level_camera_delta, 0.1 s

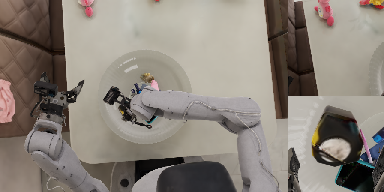R -58 1252 33, -29 95 -5, 50 20 84, 100. L -274 1043 143, 19 26 95, 98 -1 -19, 121. Camera 1322, 0 100 7, 100 0 0

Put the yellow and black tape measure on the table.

R498519496500500499499
